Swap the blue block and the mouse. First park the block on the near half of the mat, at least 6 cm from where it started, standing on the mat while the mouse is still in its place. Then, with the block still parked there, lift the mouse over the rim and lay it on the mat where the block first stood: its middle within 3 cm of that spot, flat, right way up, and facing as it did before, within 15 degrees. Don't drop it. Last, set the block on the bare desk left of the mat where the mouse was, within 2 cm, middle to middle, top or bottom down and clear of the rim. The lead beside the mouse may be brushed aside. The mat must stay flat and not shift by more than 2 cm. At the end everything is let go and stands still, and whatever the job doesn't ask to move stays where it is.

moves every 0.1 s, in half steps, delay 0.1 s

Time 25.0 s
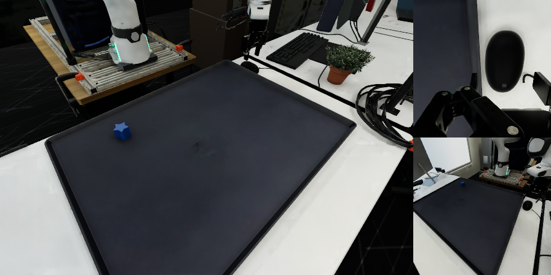C547 R556603469500600500578500563070e467459466

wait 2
R498496499
R496496501
R496496501
R496496501
R496496501
R496496501
R496496501
R496496501
R496496501
R496496501
R496496501
R496498501
hold
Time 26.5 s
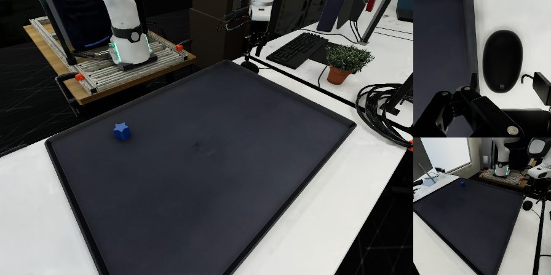C547 R557604469499600500578500563070e468460466

hold
hold
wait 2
R501514502
R503528505
R504542507
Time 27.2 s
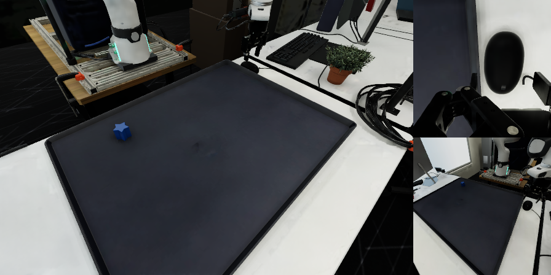C547 R556604469499600500578501563070e468460466

R510554509
R515556506
R520552502
R527542501
R531532500
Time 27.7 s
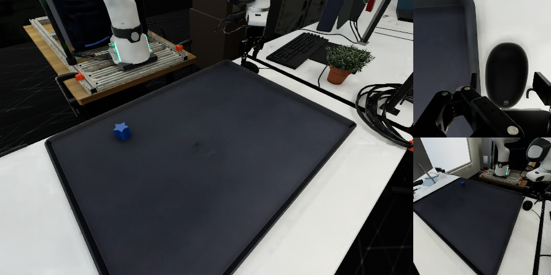C547 R554610471497600501578502563070e471462466

R538524505498500493500
R540520505498500493500
R536518504
R536520504
R536520504
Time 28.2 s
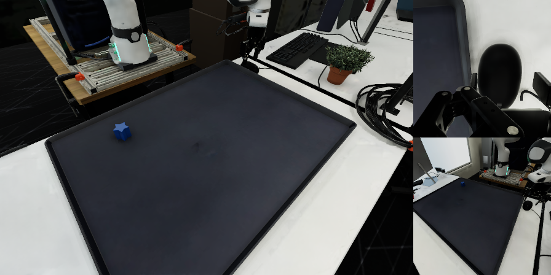C547 R557610473498600500578501562070e472463466

R535520501
R535520501
R533522501
R530522498
R526522497
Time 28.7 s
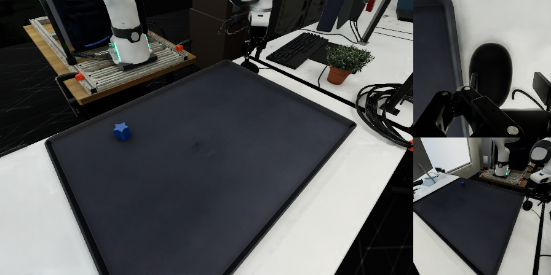C547 R559610475499600501578500562070e474464467

R523520494
R521520493
R521520493
R518518495
R513516497
